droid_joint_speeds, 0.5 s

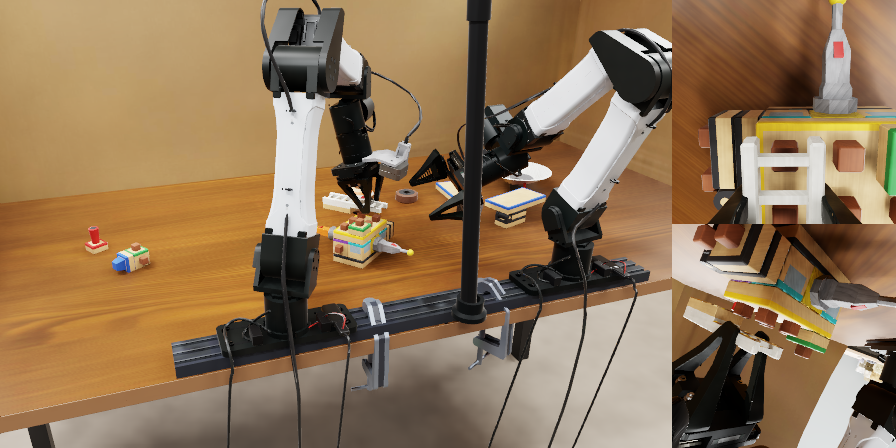R joints 7 67 22 -9 -59 107, 204 -74 116, 17 89 -42, -94 2 -34, 95. L joints -34 108 83 -66 15 106, 254 20 96, -18 -20 -96, -63 77 -4, 31. Camera -722 420 517, 87 -30 -40, -33 -95 -1

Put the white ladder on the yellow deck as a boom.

[0.00, 0.00, 0.00, 0.00, 0.00, 0.00, 0.00, 0.01, 0.01, 0.01, -0.01, 0.01, 0.01, 1.00]
